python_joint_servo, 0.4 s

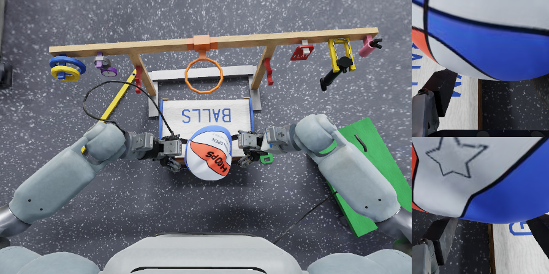R joints -48 35 -4 112 13 -23 -63, 323 -73 319, -2 71 -71, 100 3 0, 70. L joints 46 -32 12 -117 -19 27 52, 311 45 319, 1 -70 -71, -100 -2 0, 70. Camera 155 -8 1213, 24 1 -97, 0 -100 -1
right.servo_j([-0.839, 0.610, -0.073, 1.957, 0.232, -0.394, -1.097])
right.gripper.move(0.070)
left.servo_j([0.804, -0.553, 0.207, -2.036, -0.325, 0.470, 0.899])
left.gripper.move(0.070)

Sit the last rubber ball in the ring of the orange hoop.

right.servo_j([-0.611, 0.704, -0.094, 1.863, 0.229, -0.502, -1.232])
left.servo_j([0.611, -0.601, 0.179, -1.943, -0.355, 0.539, 1.058])
